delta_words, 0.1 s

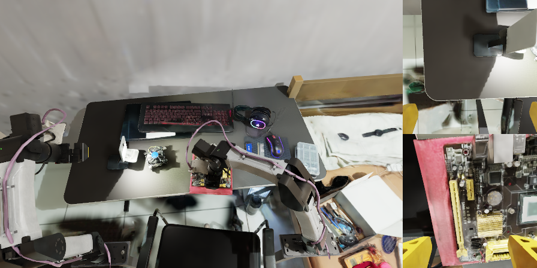R 20 891 384, -14 99 8, 13 -7 99, 66. L -473 665 376, -4 89 45, 100 1 6, 94. Camera 972, -2 83 56, 100 3 0

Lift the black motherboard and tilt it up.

R left 9 down 10 near 5 tipnear 1 ccw 2 tipright 1 open 1 L right 0 open 1
